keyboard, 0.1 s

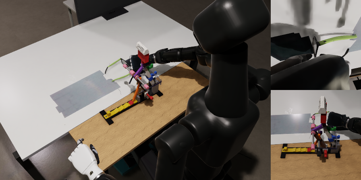R -19 1003 1100, -40 83 40, -84 -16 -51, 17, tips -31 88 169, -32 131 176, -33 99 117, -52 101 114, -69 103 109. L -191 892 533, -13 49 86, -73 -64 25, 32, tips -7 85 173, -7 137 185, 6 98 122, 25 101 123, 44 103 122. Camera 1054, 0 74 68, 100 0 0

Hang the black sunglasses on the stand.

R> a1 f4 w1 z6
